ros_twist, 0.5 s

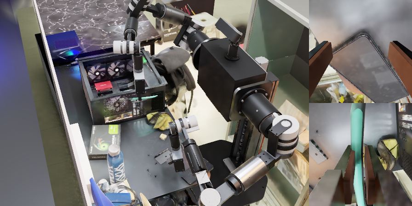R 429 -107 268, 0 0 -100, -24 -97 0, 8. L 344 230 58, -16 5 -99, -28 -96 0, 51. Camera 821 1153 1392, -26 -70 -66, -94 35 0

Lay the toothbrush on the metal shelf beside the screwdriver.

right_twist: {linear: {x: -0.003, y: -0.088, z: 0.002}, angular: {x: -0.04, y: -0.06, z: 0.51}}
right_gripper: {position: 0.000}
left_twist: {linear: {x: 0.000, y: 0.000, z: 0.000}, angular: {x: 0.00, y: 0.00, z: 0.00}}
left_gripper: {position: 0.050}
